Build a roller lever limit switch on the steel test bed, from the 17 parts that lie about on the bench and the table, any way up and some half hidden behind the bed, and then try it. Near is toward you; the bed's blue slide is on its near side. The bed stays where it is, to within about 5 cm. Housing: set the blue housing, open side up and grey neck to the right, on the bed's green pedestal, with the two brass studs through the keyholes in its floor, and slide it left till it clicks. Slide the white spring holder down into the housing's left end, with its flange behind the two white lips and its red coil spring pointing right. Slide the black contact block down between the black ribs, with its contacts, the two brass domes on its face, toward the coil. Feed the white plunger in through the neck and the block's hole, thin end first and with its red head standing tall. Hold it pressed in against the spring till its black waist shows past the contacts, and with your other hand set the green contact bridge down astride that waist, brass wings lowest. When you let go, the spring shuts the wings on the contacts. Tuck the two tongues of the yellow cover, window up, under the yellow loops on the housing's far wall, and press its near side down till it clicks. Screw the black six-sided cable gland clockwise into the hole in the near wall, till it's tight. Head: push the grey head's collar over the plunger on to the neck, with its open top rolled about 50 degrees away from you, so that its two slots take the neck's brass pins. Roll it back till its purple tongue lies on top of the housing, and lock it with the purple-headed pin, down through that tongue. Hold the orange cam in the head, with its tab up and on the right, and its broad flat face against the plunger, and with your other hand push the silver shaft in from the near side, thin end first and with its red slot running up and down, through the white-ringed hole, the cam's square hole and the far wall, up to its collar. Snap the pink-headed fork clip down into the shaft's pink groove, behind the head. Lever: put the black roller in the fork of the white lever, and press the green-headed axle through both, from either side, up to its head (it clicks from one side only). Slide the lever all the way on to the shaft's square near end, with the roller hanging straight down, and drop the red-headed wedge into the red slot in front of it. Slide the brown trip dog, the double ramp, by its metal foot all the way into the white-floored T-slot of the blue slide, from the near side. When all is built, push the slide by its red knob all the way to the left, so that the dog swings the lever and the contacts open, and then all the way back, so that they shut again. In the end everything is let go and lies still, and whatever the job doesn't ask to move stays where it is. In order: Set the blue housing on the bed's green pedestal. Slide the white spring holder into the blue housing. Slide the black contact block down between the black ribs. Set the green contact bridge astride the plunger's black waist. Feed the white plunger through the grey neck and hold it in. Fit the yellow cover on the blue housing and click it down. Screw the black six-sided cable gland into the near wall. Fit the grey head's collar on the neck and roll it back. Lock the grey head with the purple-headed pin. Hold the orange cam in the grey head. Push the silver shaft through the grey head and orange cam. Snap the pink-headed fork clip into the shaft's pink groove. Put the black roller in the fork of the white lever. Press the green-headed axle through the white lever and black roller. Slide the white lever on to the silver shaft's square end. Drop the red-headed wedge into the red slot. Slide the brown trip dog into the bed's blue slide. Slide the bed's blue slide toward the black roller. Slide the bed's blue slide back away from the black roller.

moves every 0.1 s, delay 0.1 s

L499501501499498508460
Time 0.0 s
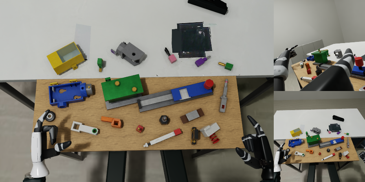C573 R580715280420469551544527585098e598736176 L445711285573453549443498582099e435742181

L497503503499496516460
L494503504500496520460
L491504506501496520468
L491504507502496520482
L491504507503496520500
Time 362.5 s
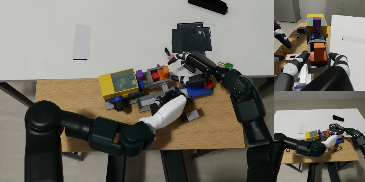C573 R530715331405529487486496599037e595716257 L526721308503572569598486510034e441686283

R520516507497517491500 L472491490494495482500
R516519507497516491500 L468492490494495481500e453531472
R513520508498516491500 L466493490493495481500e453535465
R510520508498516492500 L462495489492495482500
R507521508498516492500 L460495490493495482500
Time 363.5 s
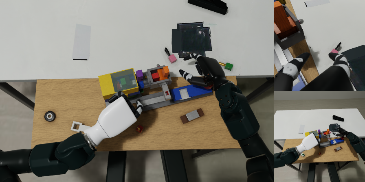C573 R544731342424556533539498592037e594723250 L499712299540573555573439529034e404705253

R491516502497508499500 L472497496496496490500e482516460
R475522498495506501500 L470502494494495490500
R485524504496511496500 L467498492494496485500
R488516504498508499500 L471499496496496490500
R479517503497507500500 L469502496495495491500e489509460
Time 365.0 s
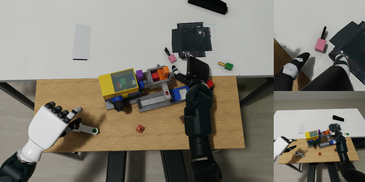C573 R542748351451570552569494572037e553730248 L461704291574547548519417552035e385706206

Re483498498 L473501497495496491500
R494499499 L472504496495496491500
R496500499 L468498493494497486500e499493476
R502500500 L461499493493495484500
R503501500 L461500494493494484500
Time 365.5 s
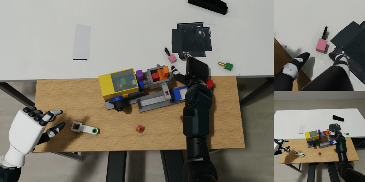C573 R541748350451570552569494573037e549730248 L448701288582533547497420560035e383702196

Re489497499 L464501494493495484500
Re488497499 L469501494493496486500
R495499500 L477502495495497491500e495486491
R498499500 L482501496496497492500e495486494
R502500500 L485501497496498492500
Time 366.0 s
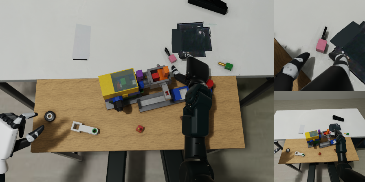C573 R541748350451570552569494572037e547729248 L434699286585516551474429566035e383698189

R503501500 L487503497496498493500
R502501500 L489502498497498494500
L492501498498499495500
L492501498497499494500
L491500498496498492500
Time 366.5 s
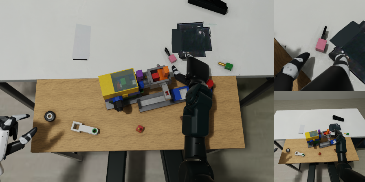C573 R541748350451570552569494573037e546729248 L429699285585508551465437569035e382696187

Re494498500 L491500498496497491500
Re493498500 L493500498497498492500
R497499500 L496501499499499496500
R498500500
hold
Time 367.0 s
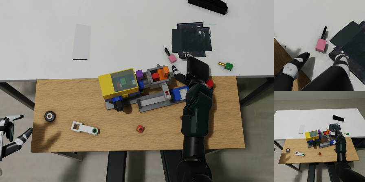C573 R541748350451570552569494572037e545729248 L426698285585501553456444571035e382695185

hold
hold
R497503504
R494506508501500500500
R493505509
R494504507
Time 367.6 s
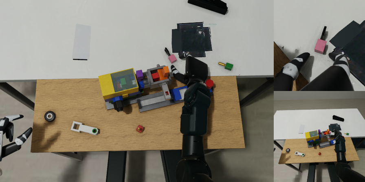C573 R541750352452570552569494572037e544728249 L425698285584501554456445570035e382696185

R495504506
R497504506
R498502504
R499501503
R498501504
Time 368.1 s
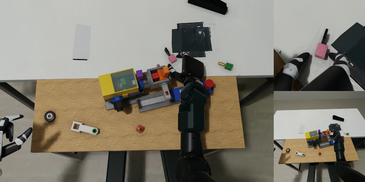C573 R538752354451570552568494573037e544726251 L425698285584501554456445570035e382696185

R498502503
R499501503
R500500502501501500463
R501500502501501500463
R501499501501501501486
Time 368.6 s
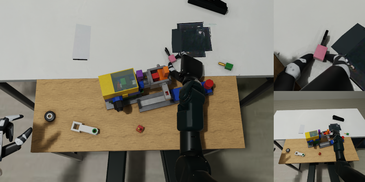C573 R537753355451570552568493573020e544726251 L425698285584501554456445570035e382696185

R501499501501501501486
R501499501501501500486
hold
hold
hold
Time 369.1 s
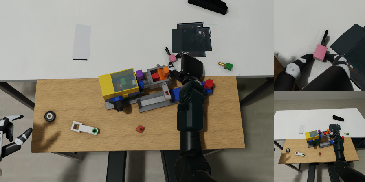C573 R538753355452569553569493572020e543726251 L425698285584501554456445570035e382696185

hold
R500488500
R500476500
R504459498500498500490
R505447496501495500490
R517445487503494499490
R529449479503493498490
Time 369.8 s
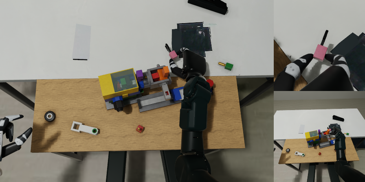C573 R537741353448569550566496575020e543725252 L425698285584501554456445570035e382696185

R535465475502494497490
R537481475501495497490
R535488474500495498490
R525494484500498498490
R526496484500498498490
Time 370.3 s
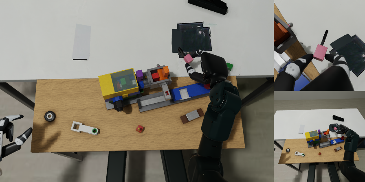C573 R547723342442569544555493583020e553728252 L425698285584501554456445570035e382696185

R525497476499495499490
R531496472500494498490
R526499482500498497490
R526503482500498497490e533508489
R526504476500495498490e540509484
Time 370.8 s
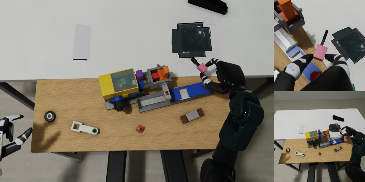C573 R557720332439569540548492587020e565732248 L425698285584501554456445570035e382696185

R536507471499495497490
R532508481498499497490
R527510481499498497490
R524512476499495498490e545505474
R530514471499494497490e554504467
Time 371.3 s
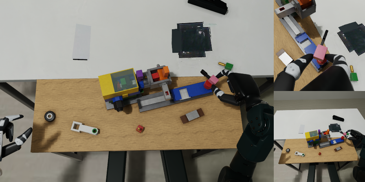C573 R565721321435568534540492591020e578735241 L425698285584501554456445570035e382696185

R533515480498499495490
R532518482498499495490
R524520478499495498490e536500468
R526524475499495498490e540498461
R527523481497499496490
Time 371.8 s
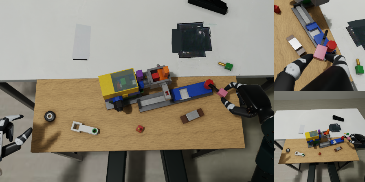C573 R574726312432568529530490595020e594736229 L425698285584501554456445570035e382696185

R522527484497499496490
R516530485499496498490
R515532485498496499490e517498474
R514526488497498499490e515497480
R511523492498499498490
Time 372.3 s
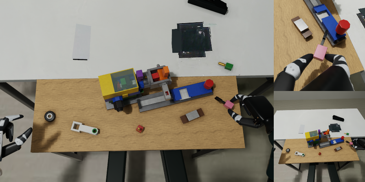C573 R581737306432569525525490596020e602736218 L425698285584501554456445570035e382696185

R506520496
R503519497499499500490
R501516497
R501513497
R500510498
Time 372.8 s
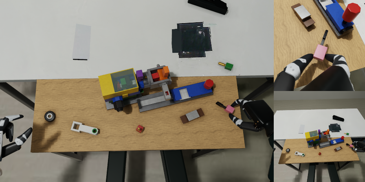C573 R584746304433570523524491597020e604736214 L425698285584501554456445570035e382696185

R500510499e505498496
R500510499e506497496
R502510498
R504508499
R502506499
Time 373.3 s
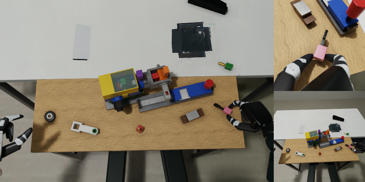C573 R583750304432570523523491597020e604736213 L425698285584501554456445570035e382696185

R501504499
R501502499
Re505497499
hold
R502501499
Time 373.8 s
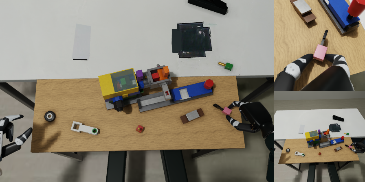C573 R583751303433570522523491597020e604736212 L425698285584501554456445570035e382696185

hold
hold
hold
hold
hold
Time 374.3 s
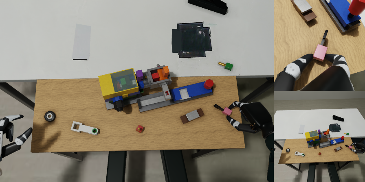C573 R584751303433571522523491597020e605735212 L425698285584501554456445570035e382696185

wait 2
R500501500
R500503499499500502490
R499504498
R499505499499500502490
R499504499
R499504499499500502490e505498498
R498503499e505498498
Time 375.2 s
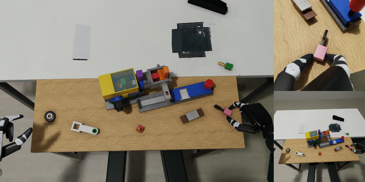C573 R584753303431569522524493597020e605735212 L425698285584501554456445570035e382696185

R501503499
R503500500
hold
hold
hold
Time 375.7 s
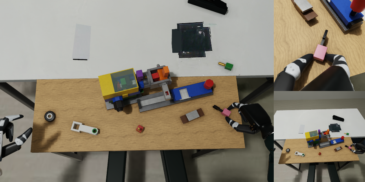C573 R583753303430568521524494597020e606735211 L425698285584501554456445570035e382696185

hold
R500500499500500500523
R500500500500500500523
R500501500500500500511
hold
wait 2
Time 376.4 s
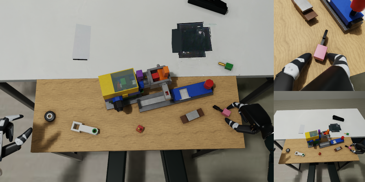C573 R584753303430568521524494597030e606735211 L425698285584501554456445570035e382696185

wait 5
R507493498
R514487495
R513486495498505495500
R508489496496509490500
R499489496496510489505
R495489496496510489505
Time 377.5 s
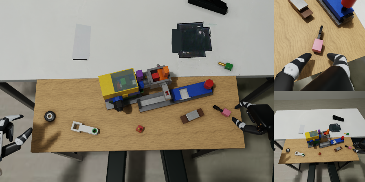C573 R589748302438574526533495594031e608734210 L425698285584501554456445570035e382696185

R492490498497509489500
R492490499497509490500
R491495501499506494500
R491498504501503497500
R493504503499502498500
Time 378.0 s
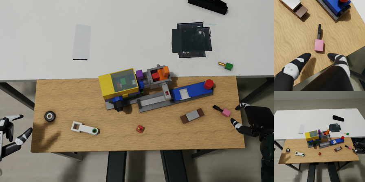C573 R588746301456585529546493589032e606735211 L425698285584501554456445570035e382696185

R495503501e485507504
R496500501e487506503
R495500501
R495501500
R498500499
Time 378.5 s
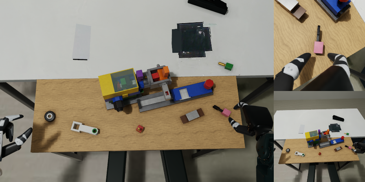C573 R587747301458586529548494588032e602737212 L425698285584501554456445570036e382696185

hold
hold
hold
hold
R496505503
R493509504
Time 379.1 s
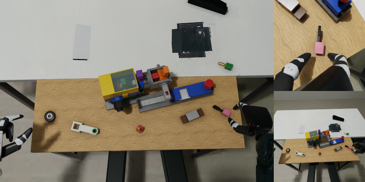C573 R586747301458586529547494588032e602737213 L425698285584501554456445570036e382696185

R492509504
R494507504
R496506504e485506501
R497507503e485507501
R495506502
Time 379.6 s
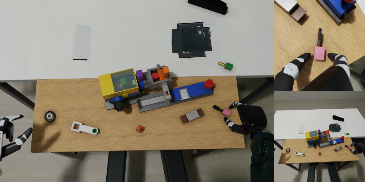C573 R584751303458586528547493588032e598739213 L425698285584501554456445570036e382696185

R495505502
R498504503
R498504502
R499504502
R500502501501500500464
